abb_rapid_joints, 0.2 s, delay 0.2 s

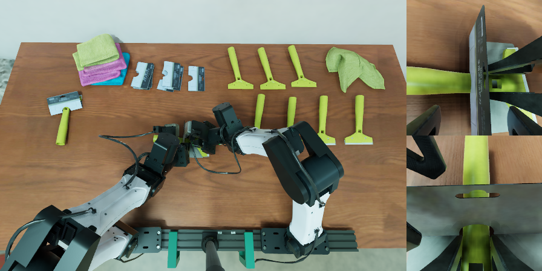R joints 31 121 56 12 -41 -40, 321 72 18, 5 80 -60, 100 -7 -1, 23. L joints -31 81 24 9 -2 -29, 289 103 60, 61 -27 -74, -7 -95 29, 52. Camera 64 34 794, 34 -1 -94, 0 -100 1
T_ROB_R: MoveAbsJ [30.8,121.0,56.3,12.4,-41.2,-39.9], vmax, fine, tool0;
T_ROB_R: g_MoveTo 23.0;
T_ROB_L: MoveAbsJ [-30.5,80.7,24.3,8.6,-2.4,-29.3], vmax, fine, tool0;
T_ROB_L: g_MoveTo 52.1;

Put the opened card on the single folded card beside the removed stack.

T_ROB_R: g_MoveTo 0.0;
T_ROB_L: MoveAbsJ [-30.5,81.5,24.3,9.0,-3.1,-29.5], vmax, fine, tool0;
T_ROB_L: g_MoveTo 9.7;
